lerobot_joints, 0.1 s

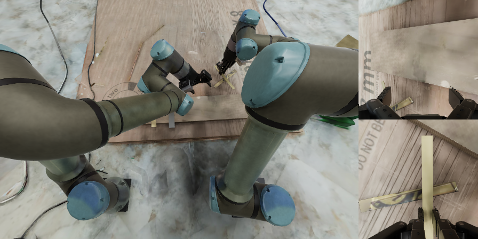R joints 82 -58 91 -119 -84 -39, 647 -232 48, -7 12 -99, -51 85 14, 15. L joints 48 -68 111 -160 -115 -53, 494 -103 114, 2 -58 -82, -11 81 -58, 87. Camera 73 0 775, 36 1 -93, 2 -100 -1
{"right_j1.pos": 81.9, "right_j2.pos": -57.7, "right_j3.pos": 91.2, "right_j4.pos": -119.5, "right_j5.pos": -83.9, "right_j6.pos": -38.6, "right_grip.pos": 18, "left_j1.pos": 48.4, "left_j2.pos": -68.1, "left_j3.pos": 111.3, "left_j4.pos": -160.2, "left_j5.pos": -115.1, "left_j6.pos": -53.5, "left_grip.pos": 100}

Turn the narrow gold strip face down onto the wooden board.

{"right_j1.pos": 79.2, "right_j2.pos": -57.3, "right_j3.pos": 89.1, "right_j4.pos": -111.5, "right_j5.pos": -76.3, "right_j6.pos": -37.4, "right_grip.pos": 0, "left_j1.pos": 48.9, "left_j2.pos": -67.2, "left_j3.pos": 114.6, "left_j4.pos": -170.3, "left_j5.pos": -116.3, "left_j6.pos": -60.0, "left_grip.pos": 100}
